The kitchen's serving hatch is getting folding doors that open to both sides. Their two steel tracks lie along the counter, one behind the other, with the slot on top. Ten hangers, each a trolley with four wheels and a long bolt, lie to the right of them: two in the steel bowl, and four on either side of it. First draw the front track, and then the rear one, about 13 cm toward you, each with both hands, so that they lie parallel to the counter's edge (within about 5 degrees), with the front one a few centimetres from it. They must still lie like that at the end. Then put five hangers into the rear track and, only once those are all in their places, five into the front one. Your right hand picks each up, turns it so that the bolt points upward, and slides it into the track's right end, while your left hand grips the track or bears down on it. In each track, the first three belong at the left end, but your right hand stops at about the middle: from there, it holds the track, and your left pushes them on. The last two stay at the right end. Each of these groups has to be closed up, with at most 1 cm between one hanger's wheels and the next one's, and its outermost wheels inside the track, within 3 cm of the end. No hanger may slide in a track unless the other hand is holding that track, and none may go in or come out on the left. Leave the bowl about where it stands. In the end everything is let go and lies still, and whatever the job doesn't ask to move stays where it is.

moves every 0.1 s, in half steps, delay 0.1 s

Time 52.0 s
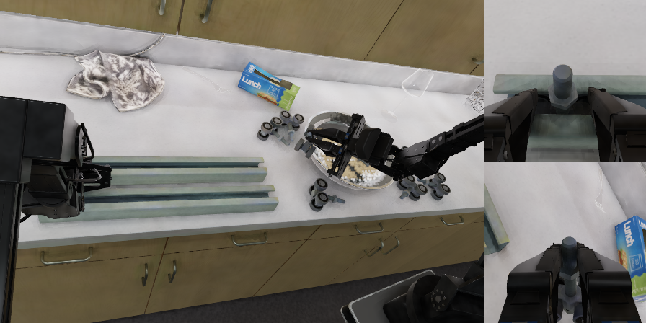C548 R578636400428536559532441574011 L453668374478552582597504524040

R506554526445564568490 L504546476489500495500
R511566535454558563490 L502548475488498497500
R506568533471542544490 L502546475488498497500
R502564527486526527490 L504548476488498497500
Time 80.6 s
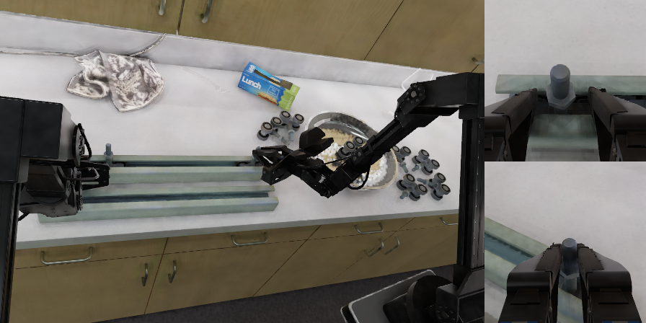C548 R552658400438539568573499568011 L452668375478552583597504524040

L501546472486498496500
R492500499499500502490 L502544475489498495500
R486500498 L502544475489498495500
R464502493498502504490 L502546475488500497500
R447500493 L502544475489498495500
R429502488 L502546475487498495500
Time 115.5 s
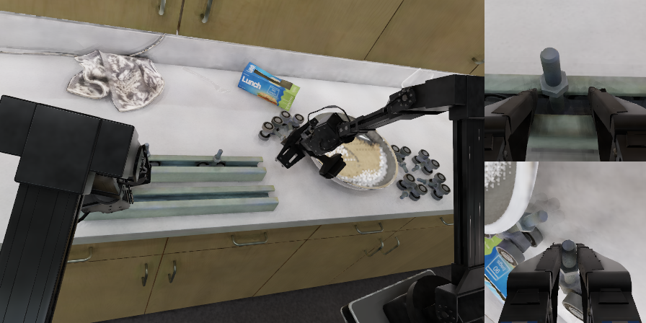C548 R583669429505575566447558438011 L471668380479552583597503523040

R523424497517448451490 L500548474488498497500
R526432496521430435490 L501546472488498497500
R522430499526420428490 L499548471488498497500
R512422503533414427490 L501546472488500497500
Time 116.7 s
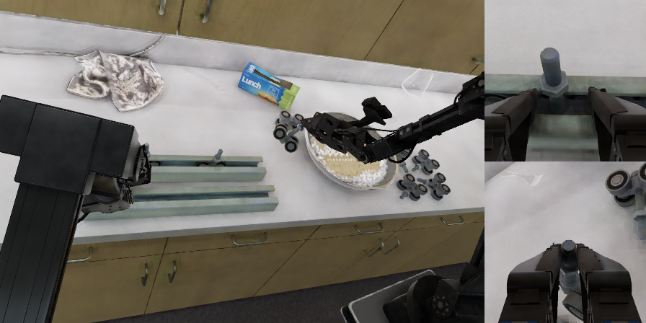C548 R581643419458546579586547519011 L471668380479552583597503523040

R474482437545402454490 L499546471488498497500
R486510442540406462490 L499546471488498497500
R493534454537412468490 L498548473488498497500
R497560471524438480490 L499548471488498497500
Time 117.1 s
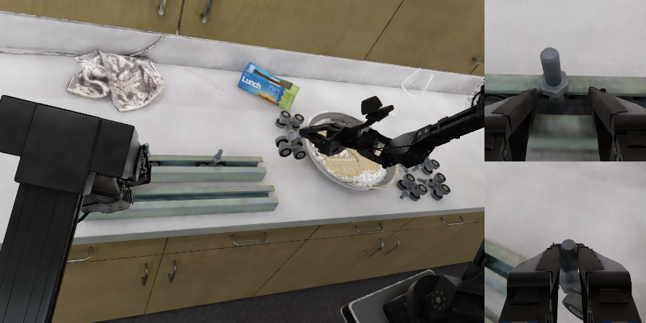C548 R578642408430543556566511574011 L471668380479552583597503523040

R497570481514460488490 L501546472488498497500
R489562491505480498490 L501548472488498497500
R484552496501492503490 L500546474488498497500
R486536498 L498546473488498497500
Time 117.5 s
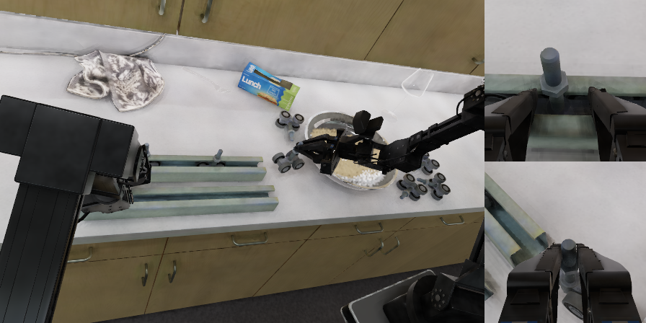C548 R578653405422546543547498588011 L471668380479552583597503523040

R486524498 L498546473488498497500
R488510502 L501546472488498497500
R489504500 L499548471488498497500
R490500502 L499548471487498499500
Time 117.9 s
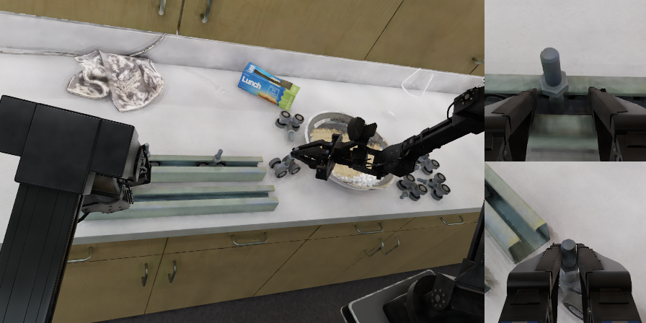C548 R578657405422546542547498588011 L471668380479552583597503523040

R490500502 L498548473488498497500
R491500501 L501546472488498497500
R491500501 L498546473488498497500
R492500499 L498548473488498497500
R496500500 L501548472488498497500
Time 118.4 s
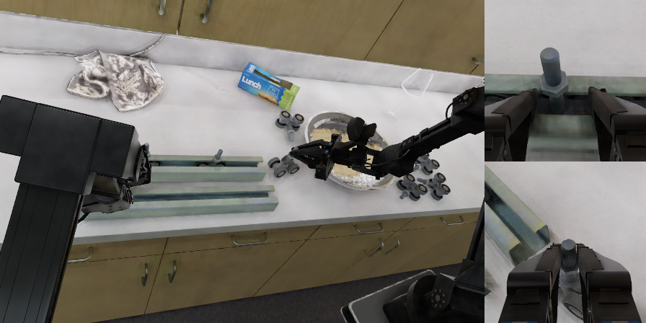C548 R577657405421545542547499588011 L471668380479552583597503523040

L501548472488498497500
L501550472486500496500
L498548473488498497500
R490500498 L501546472488498497500
R480500496 L501546472488498497500
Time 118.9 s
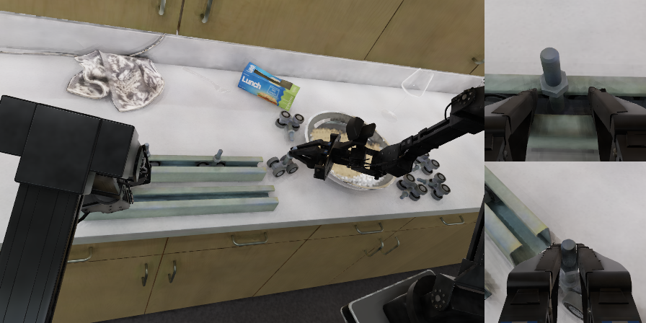C548 R577657405421544542547499588011 L471668380479552583597503523040

R471500492 L498546473488498497500
R464502487 L498548473488498497500
R469502487 L499548471488498497500
R474502489 L501546472488498497500
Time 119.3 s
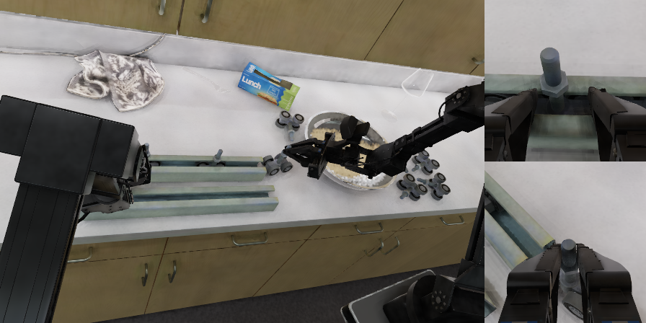C548 R572657405421544543547499588011 L471668380479552583597503523040

R482502497 L500546474488498497500
R481504503500500500490 L501548472488498497500
R482504507500502500490 L498546473488498497500
R479504509500504500490 L501548472488498497500
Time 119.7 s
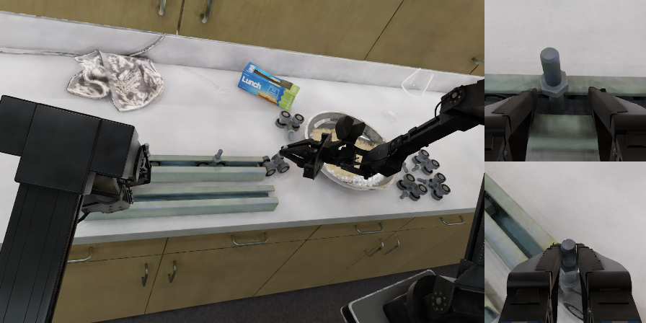C548 R570658404421544543548500588011 L471668380479552583597503523040

R476502505503514499490 L501546472488498497500
R474500500503522499490 L501548472488498497500
R470500489500528500490 L498548473488498497500
R466496488500530500490 L499548471486498496500
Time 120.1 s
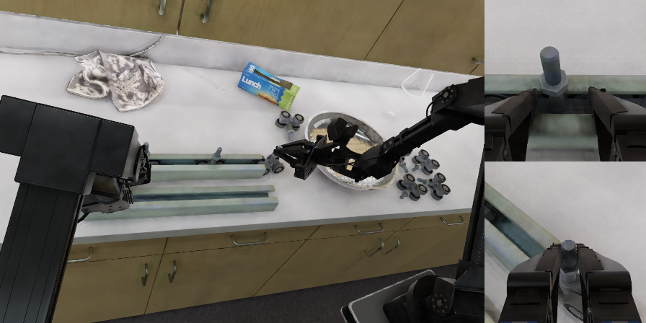C548 R566659405426544551556499583011 L471668380478551583597503524040

R464494487501524498490 L501548472486500496500
R458496487499518497490 L501548472486500496500
R462496486498508499490 L501548472488498497500
R467498486 L501548472488498497500
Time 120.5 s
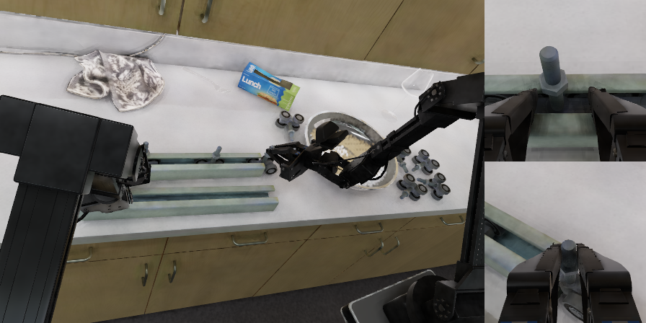C548 R561659404434543561568499574011 L471668381479552583597503523040

R478496486499490497490 L502548470486498496500
R487496486499480497490 L499548471486498496500
R484498480499488497490 L499548471488498497500
R483496478501498498490 L499546471488498497500
